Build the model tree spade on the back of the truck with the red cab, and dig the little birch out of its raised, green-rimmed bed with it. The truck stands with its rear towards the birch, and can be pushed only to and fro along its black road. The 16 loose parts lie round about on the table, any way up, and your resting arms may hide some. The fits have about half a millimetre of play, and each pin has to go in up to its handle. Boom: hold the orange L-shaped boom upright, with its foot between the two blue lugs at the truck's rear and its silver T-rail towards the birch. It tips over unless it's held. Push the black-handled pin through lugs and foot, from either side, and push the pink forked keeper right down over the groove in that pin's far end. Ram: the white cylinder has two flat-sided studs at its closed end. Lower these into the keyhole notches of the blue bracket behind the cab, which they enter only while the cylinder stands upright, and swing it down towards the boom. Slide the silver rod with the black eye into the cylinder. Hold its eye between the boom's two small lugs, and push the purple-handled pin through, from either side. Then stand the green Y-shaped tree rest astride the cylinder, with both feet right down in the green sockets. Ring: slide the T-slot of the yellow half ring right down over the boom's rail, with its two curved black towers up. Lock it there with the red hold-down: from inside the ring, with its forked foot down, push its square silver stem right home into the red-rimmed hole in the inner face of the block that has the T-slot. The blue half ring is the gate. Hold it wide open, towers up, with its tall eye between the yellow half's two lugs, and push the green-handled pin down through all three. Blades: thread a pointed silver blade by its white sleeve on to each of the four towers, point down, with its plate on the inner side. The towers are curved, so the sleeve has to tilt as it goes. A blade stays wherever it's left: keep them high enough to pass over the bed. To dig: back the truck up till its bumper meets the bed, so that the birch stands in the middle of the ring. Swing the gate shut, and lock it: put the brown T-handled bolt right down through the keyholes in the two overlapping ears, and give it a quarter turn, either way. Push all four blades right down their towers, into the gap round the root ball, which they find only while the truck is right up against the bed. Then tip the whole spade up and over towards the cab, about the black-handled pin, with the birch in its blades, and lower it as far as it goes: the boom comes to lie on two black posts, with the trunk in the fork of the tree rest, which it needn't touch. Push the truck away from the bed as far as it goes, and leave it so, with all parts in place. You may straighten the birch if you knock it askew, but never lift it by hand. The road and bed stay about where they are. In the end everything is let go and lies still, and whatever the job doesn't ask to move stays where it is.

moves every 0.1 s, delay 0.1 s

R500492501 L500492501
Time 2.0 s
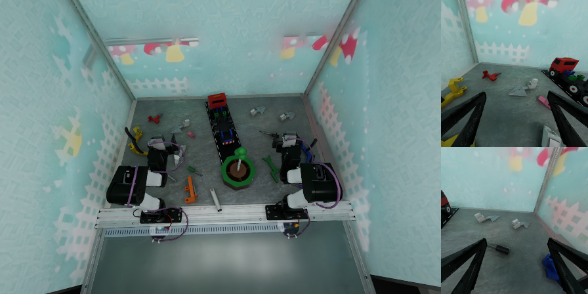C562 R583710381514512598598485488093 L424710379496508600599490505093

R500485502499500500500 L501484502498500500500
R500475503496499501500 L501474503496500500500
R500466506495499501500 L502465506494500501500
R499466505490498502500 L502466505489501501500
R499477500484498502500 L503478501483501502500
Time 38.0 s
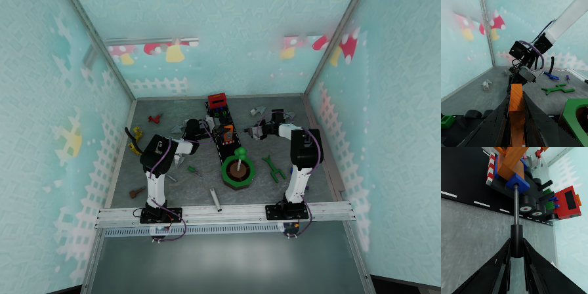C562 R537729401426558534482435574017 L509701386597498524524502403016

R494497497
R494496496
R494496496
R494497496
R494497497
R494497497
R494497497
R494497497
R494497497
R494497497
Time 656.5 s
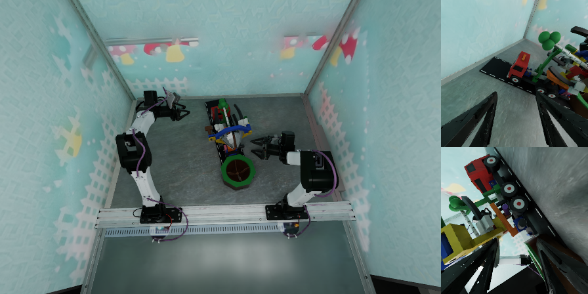C562 R537721369412531536511588453060 L452697413583538540551474418059

L507495491498503497500
L507495493498502497500
L506496493498502498500
L506496493498502498500
L506496494499502498500
L506495494499502498500
L506495494499502498500
L506495494499502498500
L506495494499502498500
L506495494499502498500
L506496495499502498500
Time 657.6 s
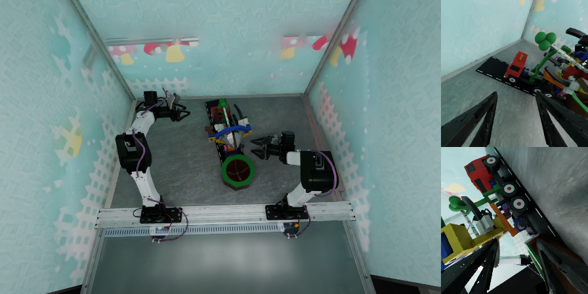C562 R537721369412531536511588453060 L453697411585537538549471418059

L505498496
L503500497
L501502499
L501502499
hold
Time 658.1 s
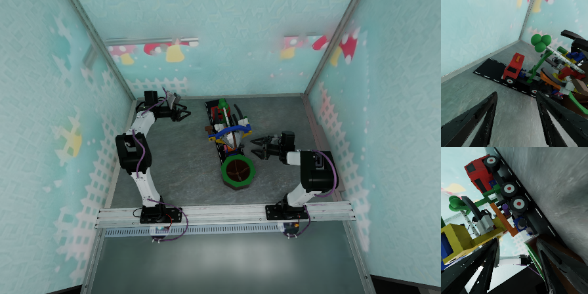C562 R537721369412531536511588453060 L454696410586535537547471417059

hold
R493505502502500501500
R487510504503500501500
R482515507505500501484
R482517512505501501484
R489511513505502501489
R491505514506503501500
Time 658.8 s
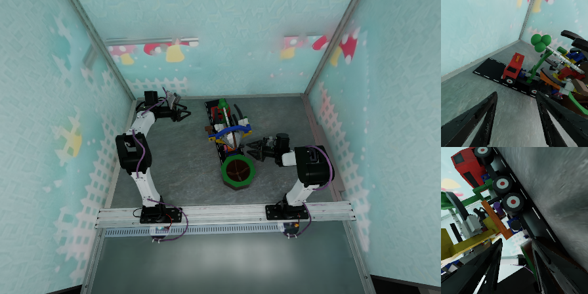C562 R531726368411530534512588454045 L455696410586535537547471417059

R493503514506503501500
R494503511505503501500
R494505510503502501500
R494503509502503500500
R493503510
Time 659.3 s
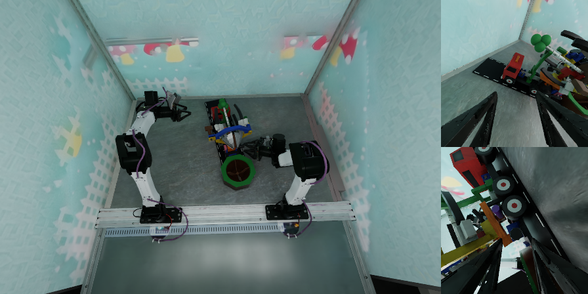C562 R528727370411527536511590458044 L455696410586535536547470417059

R495503509
R495504510
R495503512
R495502512
R496500511
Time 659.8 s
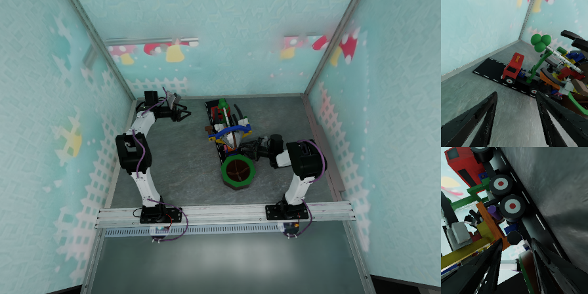C562 R526728371411528536511590458044 L455696410586535536547470417059

R499498512503502501500
R500497513503502501500
R500498512503501501500
R500498511
R500497511503501501500
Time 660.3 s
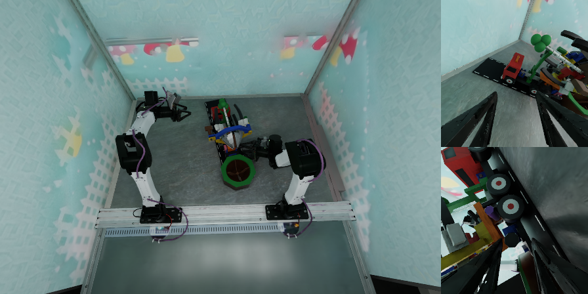C562 R525729371411528536511590457044 L455696410586535536547470417059

R500496511503501501500
R500496511503501501500
R500497511
R500497511
R500497511
R500497511
R500497511
R500497510
R500497506
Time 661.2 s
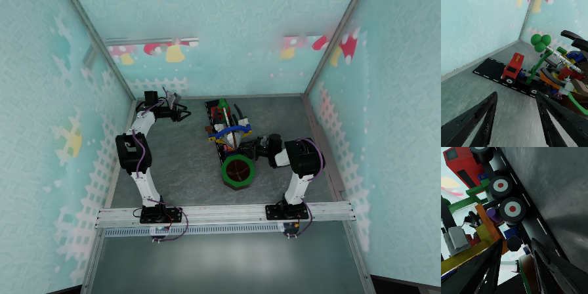C562 R524729372411527537511590459044 L455696410586535536547470417059

R500498504
R500499503
R501499503
R501499503
R501499503
R500499503
R500499503
R501499503
R501499503
R501499503
R500499503500501500460
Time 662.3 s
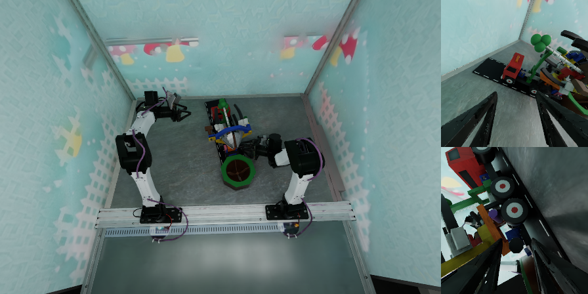C562 R524728373411527537510591459044 L455696410586535536547470417059

R501499503500501500460
R501499503500501500472
R501500502500501500484
R501500502500501500484
R501500502500501500484
R501500502
R501500502
R501500502
R501500502
R501500502
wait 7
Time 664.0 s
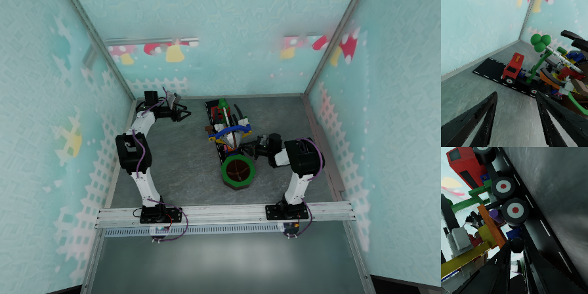C562 R524728373411526537510591459017 L455696410586535536547470417059

hold
R499497512502502499490
R499494523505503499490
R499490533507505499490
R500487541509507499490
R499486545509508498490
R499484548509508498490
R498484552509508498490
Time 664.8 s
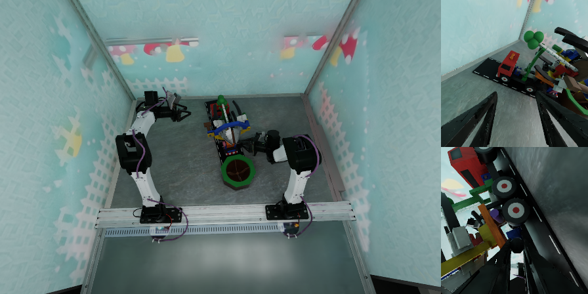C562 R523728380411525537510591461017 L455696410586535536547470417059

R498484554508508498490
R497484554508508498490
R497484554508508498490
R497483554508507498490
R497483554508507498490
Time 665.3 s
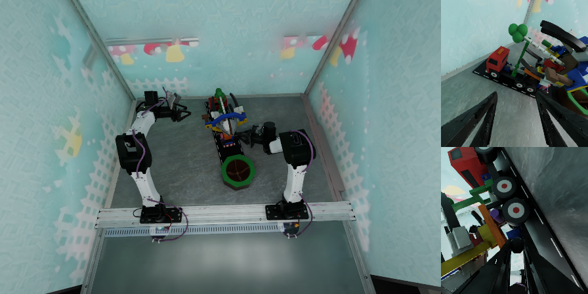C562 R519728393411525537510591461017 L455696410586535536547470417059

R498482553509508498490
R499481549510509498490
R501481542510509498490
R503479539510510498490
R505478537511510498490
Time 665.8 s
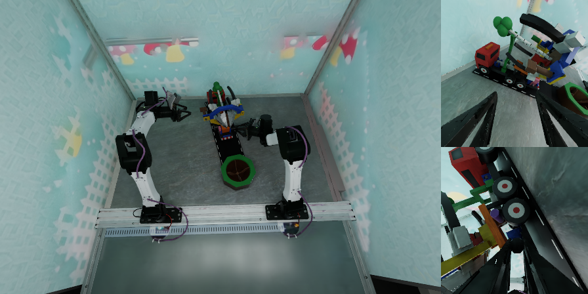C562 R517728404411525538509592461017 L455696410586535536547470417059

R506477537511510498490
R507476536512511498490
R507476534512511498490
R508475534512511498490
R508475535512511498490
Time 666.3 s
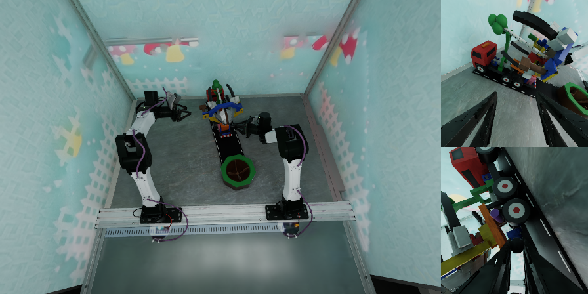C562 R516728407411525538509592461017 L455696410586535536547470417059

R508475536512511498490
R508474536512512498490
R508474536513512497490
R508474535513512497490
R508474535514512497490
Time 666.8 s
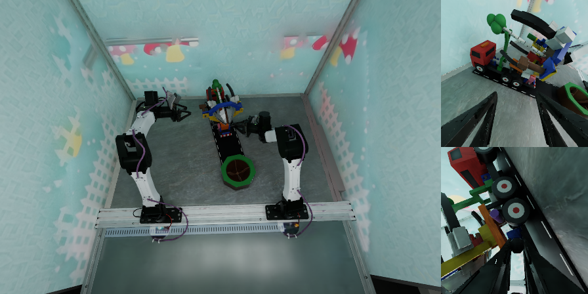C562 R516728408411525537509591460017 L455696410586535536547470417059

R508474535514512497490
R508474535514512497490
R508474535514512497490
R508474535514512497490
R508474535514512497490
R506479528512510498490
R504484521509507499490
R502488514506504499490
R501493507504501500490
R500495504503500500490
R499496501501499501490
R499497499
R499498498500498501490
R499498499501499501526
R499498499501499501526
R499498499501499501524
R499499498
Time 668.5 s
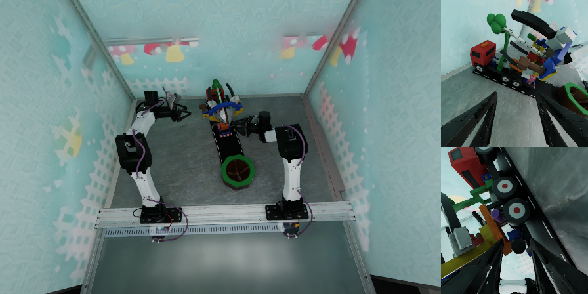C562 R516728408411525537509591460041 L455696410586535536547470417059

R499500497
R499501497
R499501497
R500502497
R500502497
R506500494
R512498491
R521496487
R530493483
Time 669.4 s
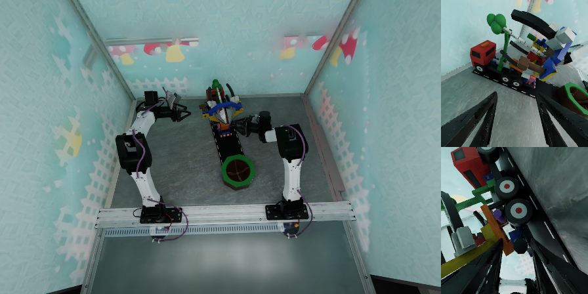C562 R516728409411524538508591460042 L455696410586535536547470417059

R534484480
R532475480501497500500
R526472479502496500500
R516478481501495500500
R516484478499495500500
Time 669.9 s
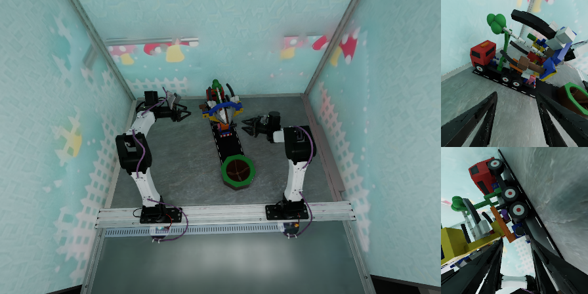C562 R528724406412525541508592461042 L455696410586535536547470417059

R519486476498495500500
R520486476497496501500
R518483479499496501500
R510487482499496501500
R503493483498495501500
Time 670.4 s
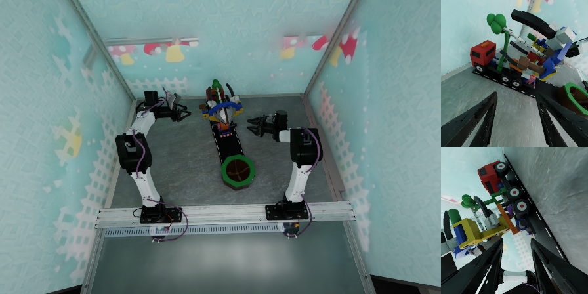C562 R534719404412525540508592461042 L455696410586535536547470417059

R501496484498495501500
R501496485498496501500
R501495486499496501500
R501494487499497501500
R501494487499497501500
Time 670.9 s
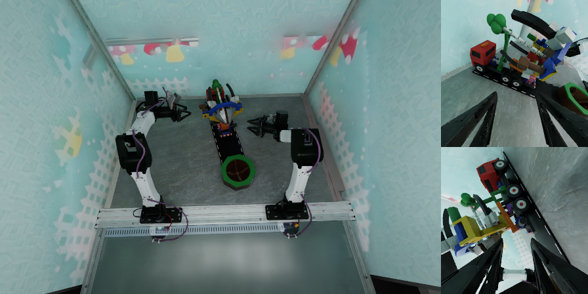C562 R534719403411526539509591460042 L455696410586535536547470417059

R501494487499497501500
R501494487499497501500
R501494487499497501500
R501494487499497501500
R501494487499497501500
R501494489499497501500
R502495493
R502499496
R501502498
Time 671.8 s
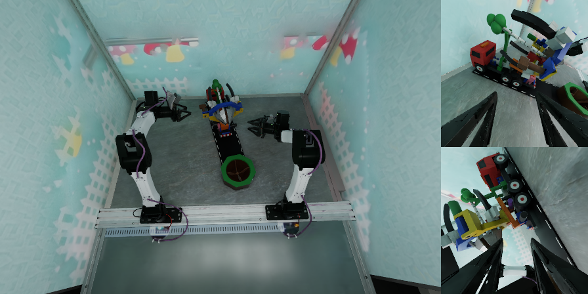C562 R535717400410525537509591460042 L455696410586535536547470417059

R501502498
R501502499
hold
hold
hold
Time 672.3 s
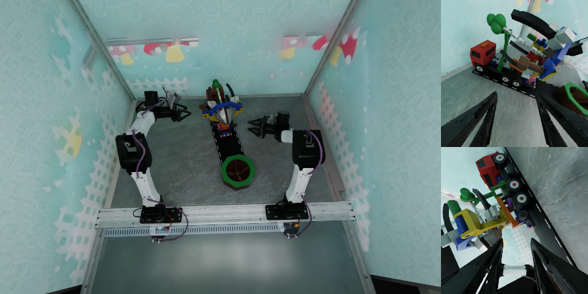C562 R535717400410525536509591460042 L455696410586535536547470417059

hold
hold
hold
hold
hold
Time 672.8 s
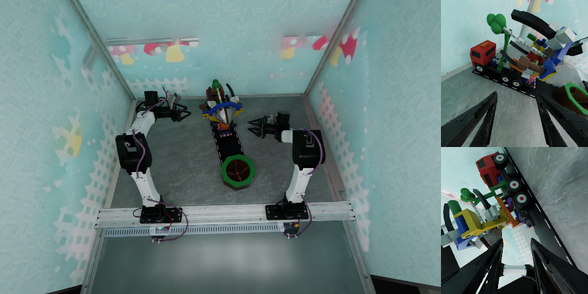C562 R535717400410525536509591460042 L455696410586535536547470417059

hold
hold
hold
hold
hold
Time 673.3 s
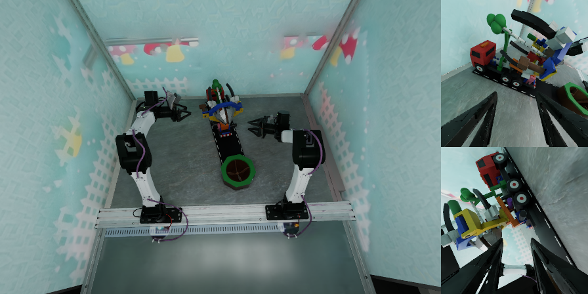C562 R535717400410525536509591460042 L455696410586535536547470417059

done
